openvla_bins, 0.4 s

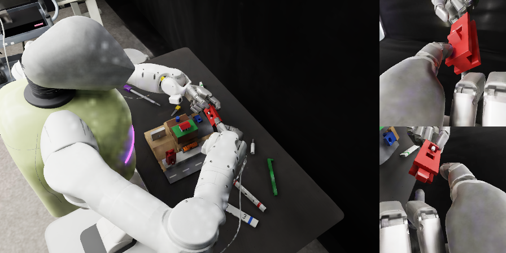R 114 -8 1002, -42 -45 79, -64 -46 -61, 40, tips -45 -67 202, -41 -116 200, -20 -74 103, 1 -77 96, 20 -84 87. L 84 -70 1075, 28 65 -71, 76 30 58, 22, tips -44 77 198, -42 109 198, -20 74 102, 0 76 96, 18 82 86. Camera 1023, 0 -60 -80

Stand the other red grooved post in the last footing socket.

133 122 103 128 128 128 117 128 128 128 128 128 128 128 128 128 128 128 128 128 128 128 128 128 128 128 128 128 0 128 128 128 128 128 128 128 128 128 128 128 128 128 128 128
